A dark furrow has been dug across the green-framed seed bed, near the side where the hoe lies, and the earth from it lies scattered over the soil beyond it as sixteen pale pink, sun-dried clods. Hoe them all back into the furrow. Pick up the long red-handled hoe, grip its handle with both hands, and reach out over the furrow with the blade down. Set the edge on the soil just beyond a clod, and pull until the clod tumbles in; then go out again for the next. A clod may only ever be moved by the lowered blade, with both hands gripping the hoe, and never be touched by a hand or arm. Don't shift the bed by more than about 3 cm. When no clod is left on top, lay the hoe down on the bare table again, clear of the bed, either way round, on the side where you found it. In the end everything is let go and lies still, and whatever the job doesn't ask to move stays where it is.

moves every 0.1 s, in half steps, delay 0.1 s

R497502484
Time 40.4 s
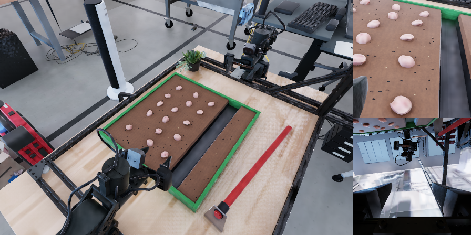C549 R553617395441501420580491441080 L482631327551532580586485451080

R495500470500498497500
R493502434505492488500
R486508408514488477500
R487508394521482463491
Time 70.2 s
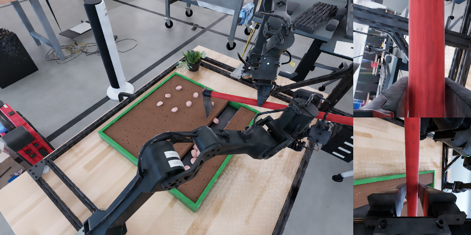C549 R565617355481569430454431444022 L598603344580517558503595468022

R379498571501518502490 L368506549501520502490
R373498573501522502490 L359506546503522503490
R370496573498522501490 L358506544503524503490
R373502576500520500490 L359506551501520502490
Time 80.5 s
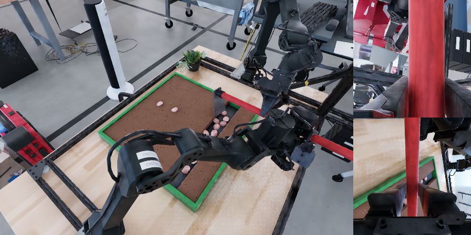C549 R567620346459569440438431464022 L593605324594517529492595469022

R404488542 L405494540501500502490
R382498550 L383506549
R374500554 L374508554
R370500558500500503490 L372508554501500502490
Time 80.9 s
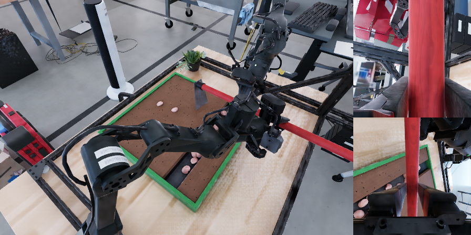C549 R546617354459569440437431463022 L573603333594517529492595469022

R371496556 L373506552
R372496554 L372504551
R370496555501498502490 L372506551500500503490
R383498549 L386506546
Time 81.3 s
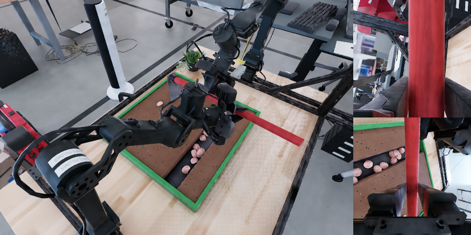C549 R520617366459569441437431463022 L547603344594517530493595469022

R398502544 L401508539
R436522527 L435526522
R462536512 L464540510
R498542491 L498544489
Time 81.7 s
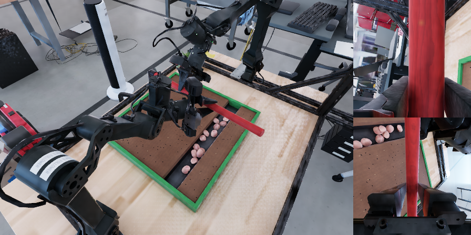C549 R502620373459569441438431463022 L529606351594517531493595470022

R514534480 L516536478
R539518453 L540520452
R554508434 L556506433
R563498424 L565500422
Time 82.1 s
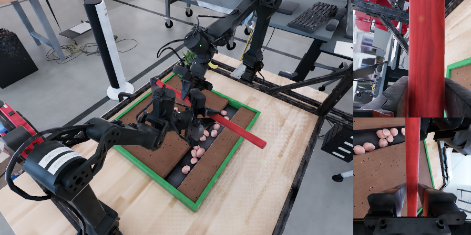C549 R507625366459569440438431463022 L534612345594517530492595470022

R568500422 L564500421
R566500421 L564500421
R565498422 L565502422499500498490
R565498422497500500490 L566500421
